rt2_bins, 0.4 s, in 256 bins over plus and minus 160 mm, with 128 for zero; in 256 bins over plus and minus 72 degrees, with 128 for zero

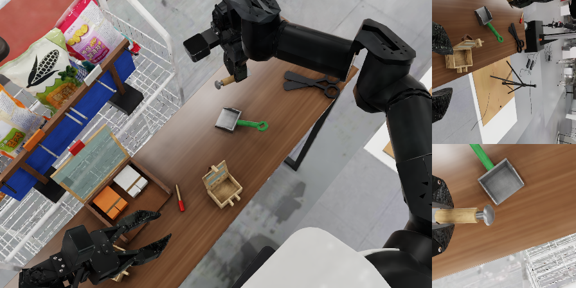R 507 -433 110, -7 1 -100, 95 -31 -7, 19. L 352 -1 227, -26 -85 -46, -96 29 0, 43. Camera 169 43 1054, 24 -29 -93, -76 -65 0

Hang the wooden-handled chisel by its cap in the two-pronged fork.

0 98 199 172 161 128 138 255 128 128 128 128 128 128 141
